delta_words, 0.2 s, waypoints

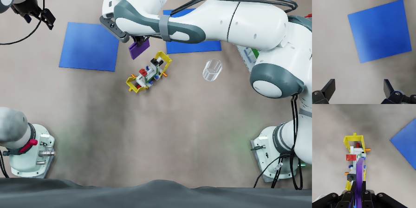R -61 887 519, 11 99 -10, -68 15 72, 12. L -429 853 574, 0 100 0, 94 0 -33, 88. Camera 1146, 1 96 29, 100 -1 0

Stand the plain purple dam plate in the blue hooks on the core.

R right 1 down 28 near 2 tipaway 0 close 11 L tipaway 0 open 1
